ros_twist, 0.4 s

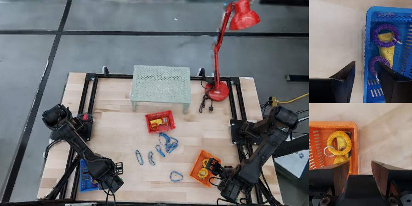R -213 -275 58, 12 17 -98, -49 -85 -21, 37. L -224 286 61, -2 21 -98, -17 96 21, 30. Camera -300 40 1019, 43 0 -90, 2 -100 1

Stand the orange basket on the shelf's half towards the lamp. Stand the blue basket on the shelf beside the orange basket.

right_twist: {linear: {x: 0.005, y: 0.001, z: -0.018}, angular: {x: 0.00, y: -0.01, z: -0.01}}
right_gripper: {position: 0.038}
left_twist: {linear: {x: -0.002, y: 0.006, z: -0.022}, angular: {x: -0.01, y: 0.01, z: -0.01}}
left_gripper: {position: 0.030}
